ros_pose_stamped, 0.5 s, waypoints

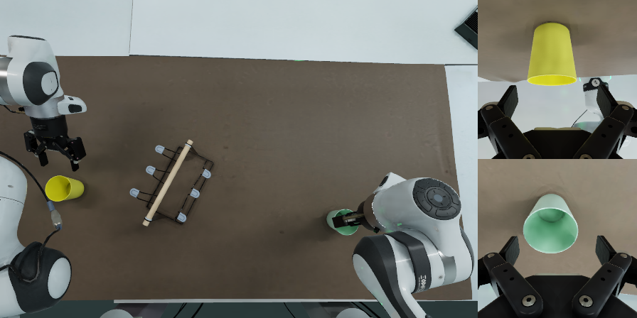R 391 -332 123, -17 -6 -98, 19 -98 3, 88. L 534 510 111, -78 12 -61, -16 -99 1, 88. Camera 457 13 865, 14 -2 -99, 0 -100 2
right_pose: {position: {x: 0.3914, y: -0.3319, z: 0.1227}, orientation: {x: 0.991, y: 0.094, z: -0.089, w: 0.021}}
right_gripper: {position: 0.0880}
left_pose: {position: {x: 0.5339, y: 0.5102, z: 0.1110}, orientation: {x: -0.895, y: 0.076, z: 0.439, w: 0.029}}
left_gripper: {position: 0.0880}

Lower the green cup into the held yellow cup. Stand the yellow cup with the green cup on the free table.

right_pose: {position: {x: 0.3835, y: -0.3253, z: 0.1114}, orientation: {x: 0.991, y: 0.104, z: -0.086, w: 0.009}}
left_pose: {position: {x: 0.5323, y: 0.5178, z: 0.1050}, orientation: {x: -0.883, y: 0.084, z: 0.460, w: 0.042}}
